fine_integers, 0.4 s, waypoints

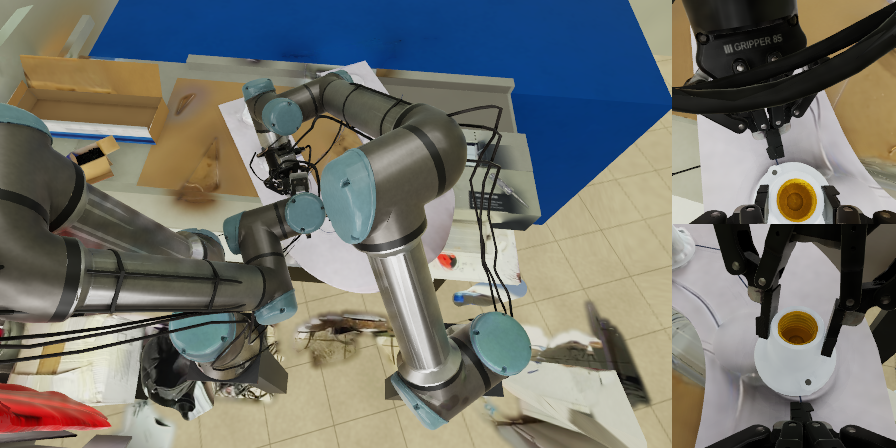R 395 160 34, -44 -25 -86, -49 87 0, 1. L 341 128 65, 49 11 -87, 21 -98 0, 44. Camera -144 39 942, 46 0 -89, 5 -100 2
39510,15984,3436,6621,-25399,1798,125,34111,12842,6509,-29668,-3210,-7905,4368

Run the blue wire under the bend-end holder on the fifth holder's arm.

39517,15988,3438,6634,-25398,1802,0,34082,12973,6391,-29651,-3193,-7887,6561
